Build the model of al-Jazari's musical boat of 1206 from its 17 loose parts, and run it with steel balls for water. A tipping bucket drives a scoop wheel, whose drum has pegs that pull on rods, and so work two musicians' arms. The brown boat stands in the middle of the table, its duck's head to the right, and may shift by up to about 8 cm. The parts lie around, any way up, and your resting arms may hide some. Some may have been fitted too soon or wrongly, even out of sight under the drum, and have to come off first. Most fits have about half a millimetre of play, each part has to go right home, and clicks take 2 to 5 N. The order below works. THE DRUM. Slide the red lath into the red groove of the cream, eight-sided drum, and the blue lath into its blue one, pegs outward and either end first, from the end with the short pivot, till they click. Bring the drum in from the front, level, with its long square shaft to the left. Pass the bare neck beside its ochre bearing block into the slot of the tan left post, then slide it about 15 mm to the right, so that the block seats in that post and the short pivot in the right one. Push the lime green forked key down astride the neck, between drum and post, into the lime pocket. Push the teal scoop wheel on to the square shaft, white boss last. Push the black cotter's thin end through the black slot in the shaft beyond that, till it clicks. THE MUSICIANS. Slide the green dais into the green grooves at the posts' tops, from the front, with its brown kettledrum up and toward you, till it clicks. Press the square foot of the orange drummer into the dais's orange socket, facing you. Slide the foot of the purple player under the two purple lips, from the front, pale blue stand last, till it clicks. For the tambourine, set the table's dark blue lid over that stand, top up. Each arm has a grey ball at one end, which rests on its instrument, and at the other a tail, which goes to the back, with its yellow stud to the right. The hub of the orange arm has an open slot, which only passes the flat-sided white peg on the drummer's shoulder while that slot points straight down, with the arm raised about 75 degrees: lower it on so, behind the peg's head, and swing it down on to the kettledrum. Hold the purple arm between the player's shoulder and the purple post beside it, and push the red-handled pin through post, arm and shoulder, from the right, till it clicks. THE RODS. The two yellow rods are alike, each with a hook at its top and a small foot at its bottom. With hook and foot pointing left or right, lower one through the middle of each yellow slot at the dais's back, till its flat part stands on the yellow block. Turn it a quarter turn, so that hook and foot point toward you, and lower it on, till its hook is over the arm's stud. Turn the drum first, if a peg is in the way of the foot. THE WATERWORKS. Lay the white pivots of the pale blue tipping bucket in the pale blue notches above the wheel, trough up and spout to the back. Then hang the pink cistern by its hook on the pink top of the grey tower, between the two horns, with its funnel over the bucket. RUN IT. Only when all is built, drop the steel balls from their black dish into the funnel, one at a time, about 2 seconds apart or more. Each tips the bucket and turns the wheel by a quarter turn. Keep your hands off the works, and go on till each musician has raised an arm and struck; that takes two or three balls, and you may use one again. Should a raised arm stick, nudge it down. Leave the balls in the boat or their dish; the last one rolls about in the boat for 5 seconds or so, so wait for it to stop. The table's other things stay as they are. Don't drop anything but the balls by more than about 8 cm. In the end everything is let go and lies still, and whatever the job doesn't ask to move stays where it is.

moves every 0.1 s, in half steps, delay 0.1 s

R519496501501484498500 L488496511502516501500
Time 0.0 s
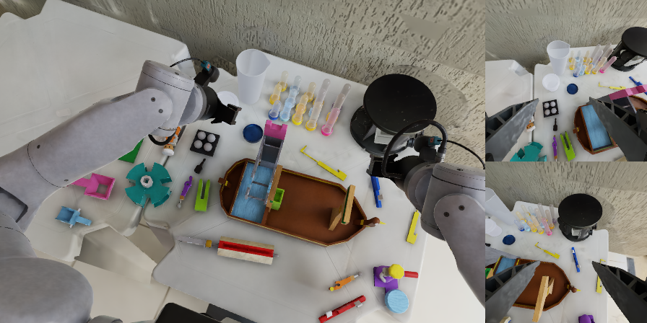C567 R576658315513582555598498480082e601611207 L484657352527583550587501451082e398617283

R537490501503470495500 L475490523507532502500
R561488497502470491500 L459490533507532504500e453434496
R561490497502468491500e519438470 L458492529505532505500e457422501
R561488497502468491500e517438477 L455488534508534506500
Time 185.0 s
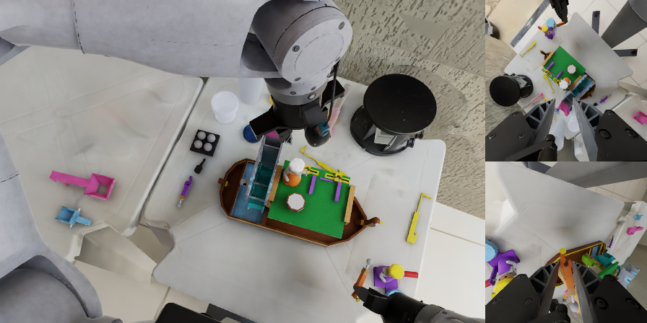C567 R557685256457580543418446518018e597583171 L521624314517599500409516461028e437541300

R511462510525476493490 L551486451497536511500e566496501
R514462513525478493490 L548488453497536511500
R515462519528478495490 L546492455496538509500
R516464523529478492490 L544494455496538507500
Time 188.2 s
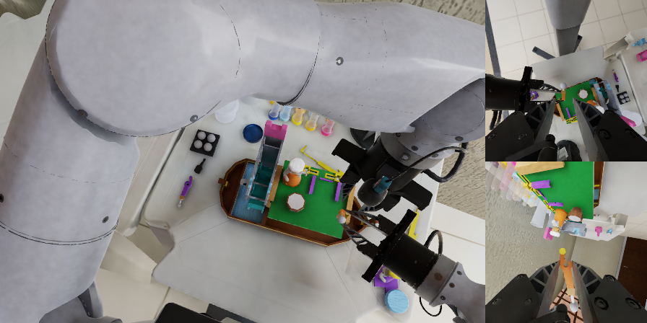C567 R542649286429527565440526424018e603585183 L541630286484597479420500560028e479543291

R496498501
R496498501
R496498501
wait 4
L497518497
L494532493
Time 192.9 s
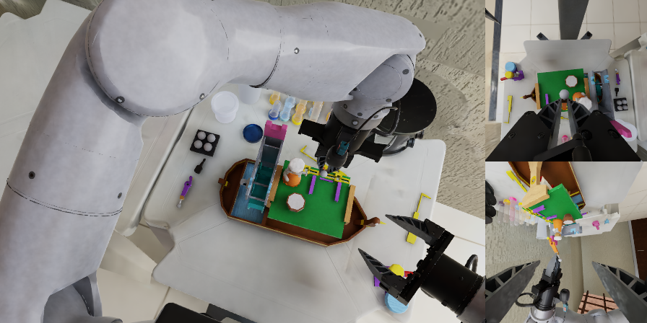C567 R554644277432533565430494429082e596582168 L536649309490597476408500538008e475555300

R519502495473516515500 L477536524500482500493
R520500497472518518500 L482526517501488502493
R520500499472516518500 L491510504
R521500501472516518500
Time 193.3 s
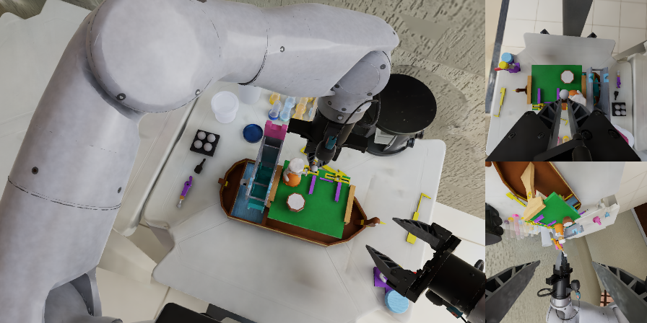C567 R557644277435538566424473441082e595581166 L533654313492596475405500530008e473558303

R524500504473518517500
R524502506473520517500
R524504506472520518500e503490503
R525504508472520518500e504490507
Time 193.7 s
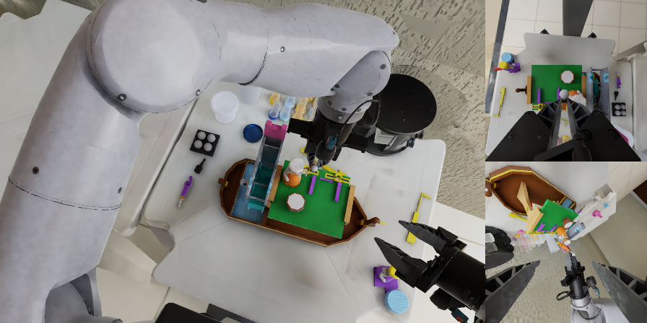C567 R561644278438542566423452458082e594581166 L533654313492596475405499530008e473558303

R522508507471518516500
R521506509473518517500
R522504513473520517500
R524504514473520517500
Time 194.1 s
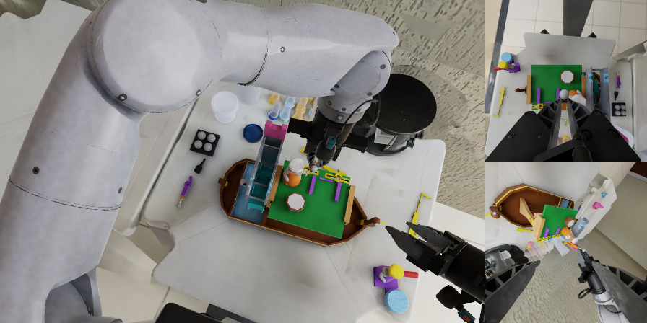C567 R566644281442547566426435481082e595580168 L533654313492596475404499530008e473558303

R522502515475520517500
R523504517475520517500
R521504517476520519500
R523504519476522519500
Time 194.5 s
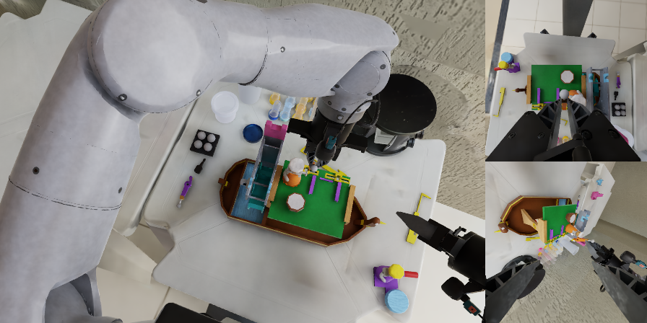C567 R570645284445552566435424506082e597581170 L533654313492596475404499530008e473558303

R523506519475522517500
R522504519477522516500
R522504521477522516500
R522506521478522518500
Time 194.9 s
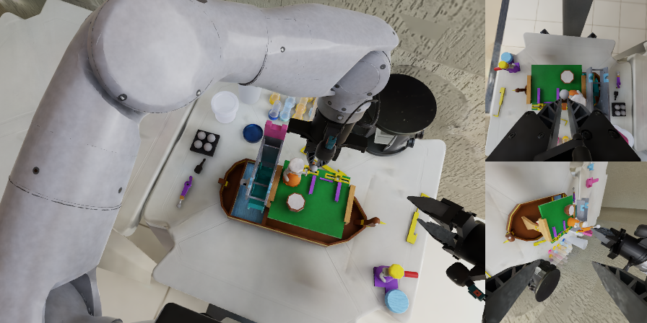C567 R575646288450556565449419530082e599581174 L533654313492596475404499530008e473558303

R522506521478522518500
R522506521477524516500
R523506523479524516500
R523506523480524518500
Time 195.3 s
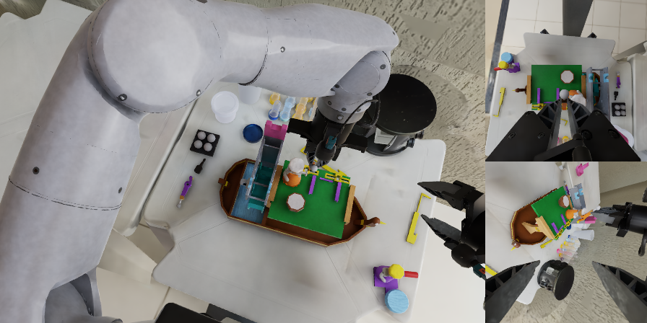C567 R579646293454561564467421551082e601582178 L533654313492596475404499530008e473558303

R523506525480524518500
R523504525479524516500
R523504525479526516500
R523504525482526517500
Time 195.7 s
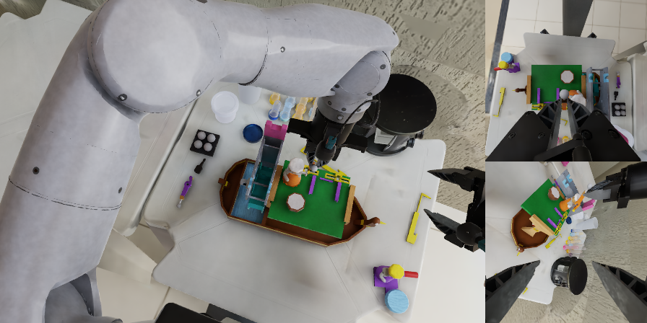C567 R584647297458565563489427568082e603583183 L533654313492596475404499530008e473558303

R523504525482526517500
R523504525482528517500
R524504527484528517500
R523504525483526515500
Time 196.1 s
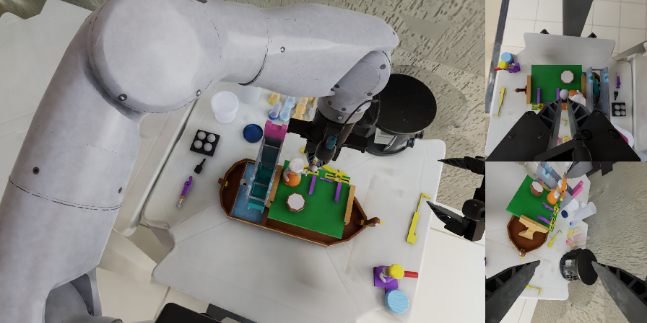C567 R589648302462568562514438577082e605583188 L533654313492596475404499530008e473558303

R523504525483526515500
R523502525484528517500
R523504525484530517500
R523502525485530514500
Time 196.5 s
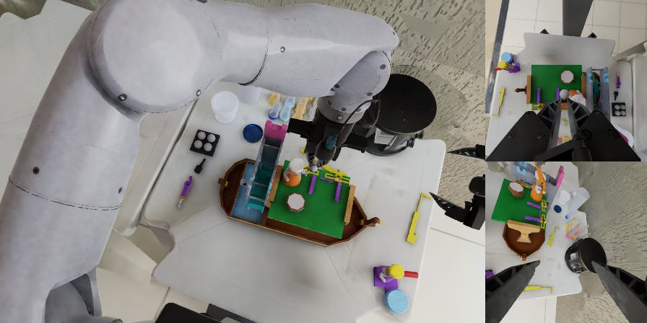C567 R593649306465572561534449579082e606584193 L533654313492596475404499530008e473558303

R523502523485528514500
R522502521486528516500
R522504521486528516500
R514502513492516508500
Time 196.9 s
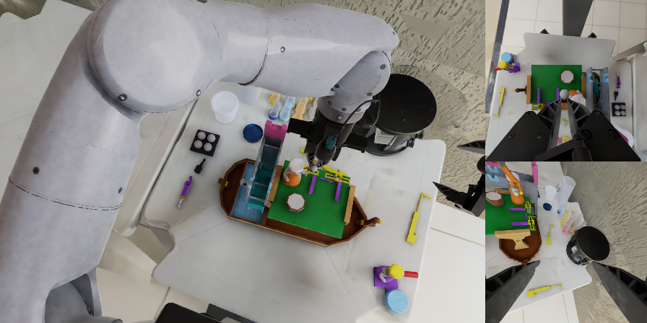C567 R598650311471575559559466573082e607584198 L533654313492596475404499530008e473558303

R513500511493516506500
R516502512492520508500
R516500514494518508500
R510500508497510505500
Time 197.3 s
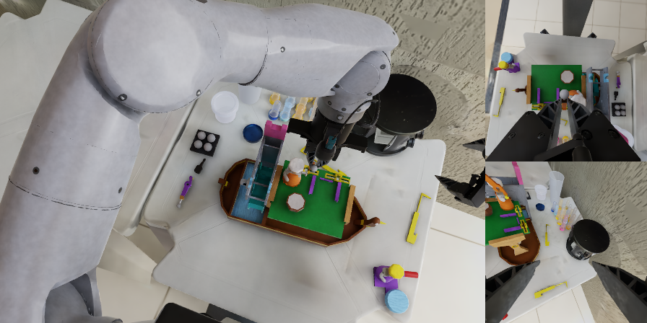C567 R601650313473577558571475566082e607584201 L533654313492596475404499530008e473558303

R508500506497510505500
R510502508495512505500
R510502508495512505500
R512500507495514505500
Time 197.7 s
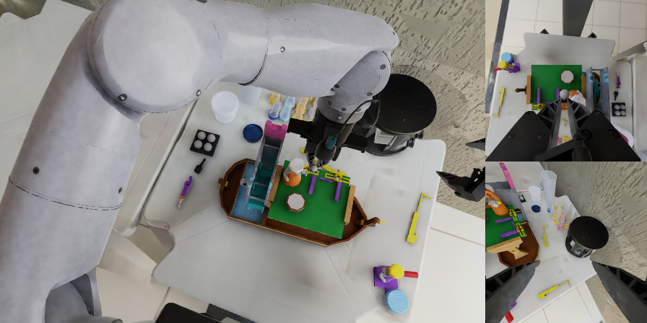C567 R602650315475578557577480561082e607585203 L533654313492596475404499530008e473558303

R512500507495514505500
R508500506499508502500e499510504
R505500503e500510500
R501508498
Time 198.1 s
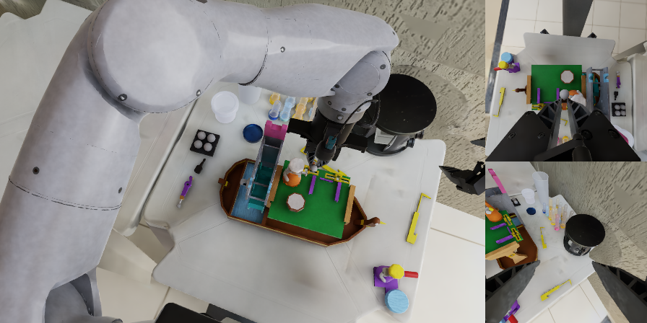C567 R604649316477578558581483556082e607585204 L533654313492596475404499530008e473558303

R501508498
R504504499
hold
hold
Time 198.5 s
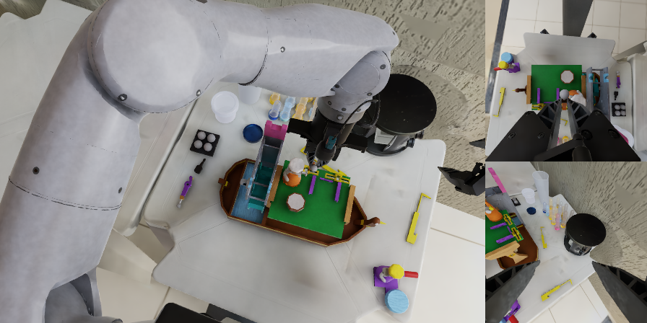C567 R604650316477579557582484556082e607586203 L533654313492596475404499530008e473558303

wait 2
L498504501
L494508502
L492510502498498499493
L492508502
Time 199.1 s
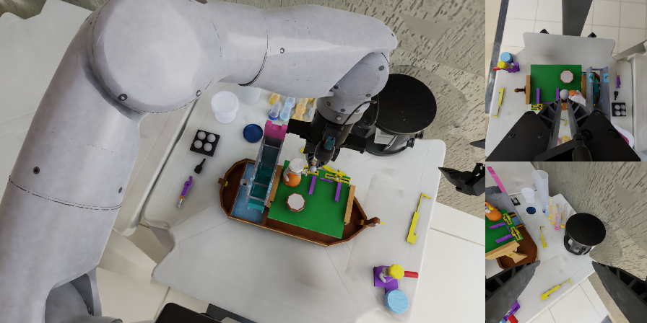C567 R604650316477579557582484556082e607586203 L532655313492596475404500529008e473558303

L496506501
L498502501
hold
hold
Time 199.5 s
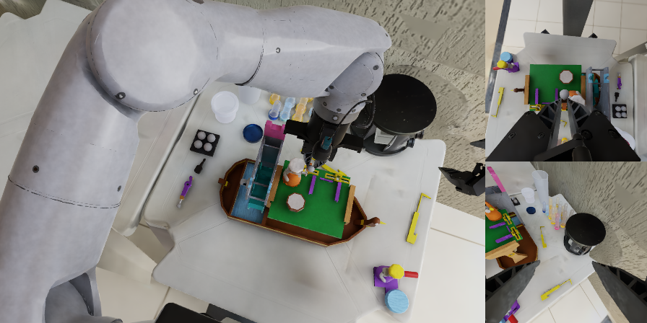C567 R604650316477579557582484556082e607586203 L532656313492596474404500529008e472559303

L498504501
L496506501
L494508500
L494508502
L496506501
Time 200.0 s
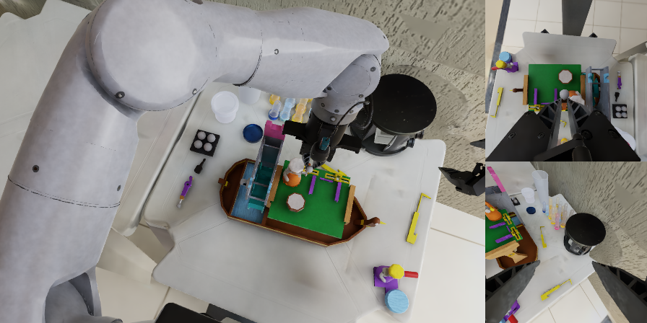C567 R604650316477579557582484556082e607586203 L531656314492596474404500529008e472559304

L496504501
L498506499
L497510497
L497512495
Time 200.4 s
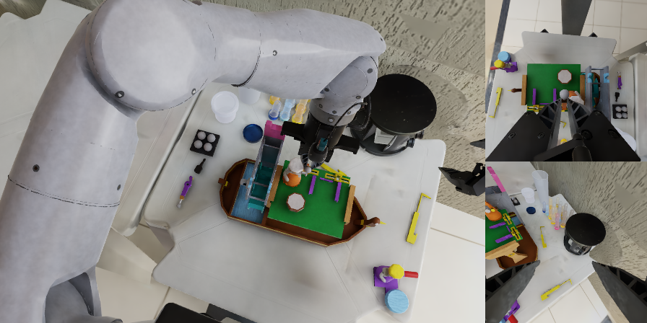C567 R604650316477579557582484556082e607586203 L530658314492596474404500529008e472559304

L497512497
L498510501e496516507
L498510501e494516508
L501508498
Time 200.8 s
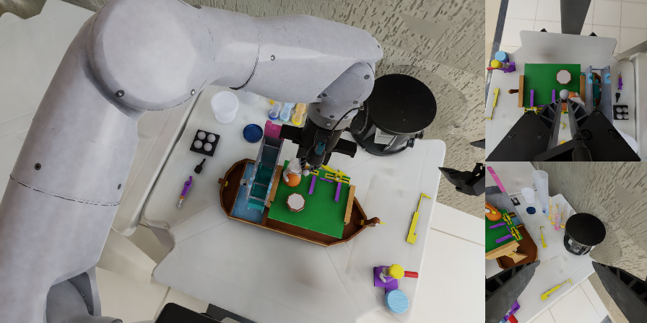C567 R604650316477579557582484556082e607586203 L530660313492596474404500529008e471561304

L502510499
L502508501
L501508502
L501510502
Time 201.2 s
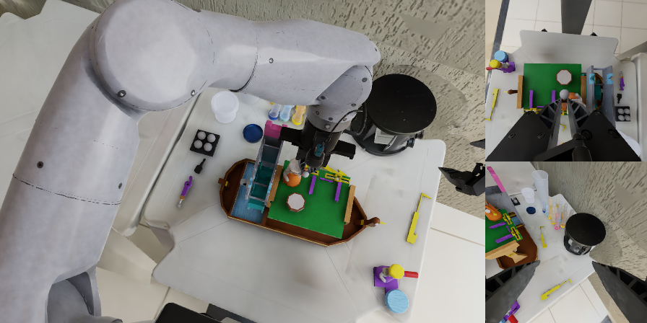C567 R604650316477579557582484556082e607586203 L530662313492596474404500529008e471563305

L501510502
L500506500
L498506501
L498504501
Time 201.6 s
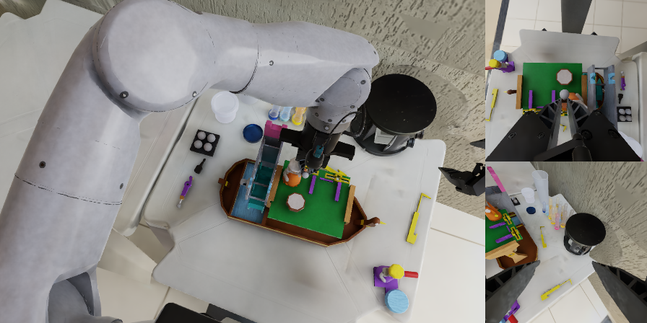C567 R604650316477579557582484556082e607586203 L530663313492596474404500529008e471563305

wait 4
L500502500
L501500502
hold
L500500500504500499493
L499502498508500498493
L498500499510500497493
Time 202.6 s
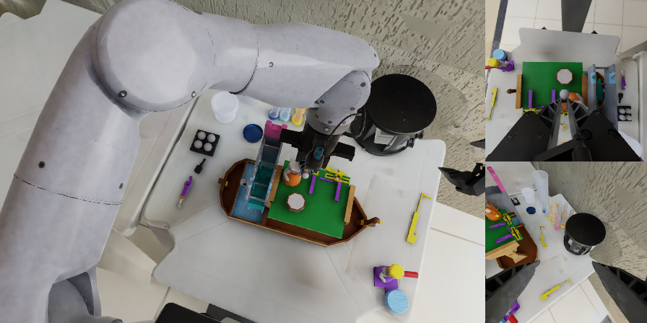C567 R604650316477579557582484556082e607586203 L530663313493597476404500529008e471563305

L498500499512500497493
L497500497512500497493
L497502497515500496493
L497502497517500494493
